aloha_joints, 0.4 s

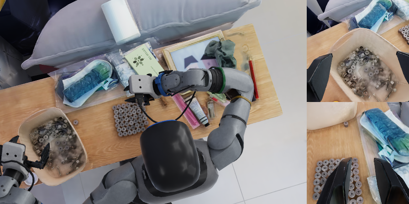R joints -64 -43 38 -29 77 57 5, 233 59 121, 15 82 -55, 98 -18 0, 28. L joints 50 69 90 -7 -40 48 -85, 164 337 194, 71 -41 -58, -49 -87 1, 82. Camera -11 54 1205, 18 -5 -98, -29 -96 0
[0.867, 1.206, 1.579, -0.123, -0.701, 0.838, -1.476, 1.00, -1.119, -0.749, 0.661, -0.510, 1.341, 1.000, 0.091, 0.34]

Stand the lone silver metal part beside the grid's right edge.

[0.867, 1.206, 1.579, -0.123, -0.701, 0.838, -1.476, 1.00, -1.332, -0.464, 0.850, -0.223, 1.157, 1.010, 0.223, 0.32]
